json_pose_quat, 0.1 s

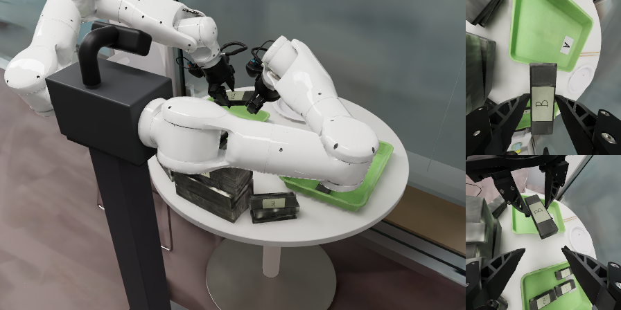R 455 -110 282, 42 48 -77, 91 -20 37, 65. L 470 -6 257, 39 -17 -91, 91 21 35, 41. Camera -537 -608 922, 69 41 -60, 50 -86 -1
{"right": {"position": [0.455, -0.110, 0.282], "rotation": [0.037, -0.697, -0.633, -0.336], "gripper": 0.065}, "left": {"position": [0.470, -0.006, 0.257], "rotation": [0.208, 0.626, 0.749, 0.058], "gripper": 0.041}}

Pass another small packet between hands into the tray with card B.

{"right": {"position": [0.449, -0.084, 0.310], "rotation": [0.039, -0.642, -0.691, -0.331], "gripper": 0.066}, "left": {"position": [0.472, -0.007, 0.264], "rotation": [0.226, 0.685, 0.689, 0.067], "gripper": 0.026}}
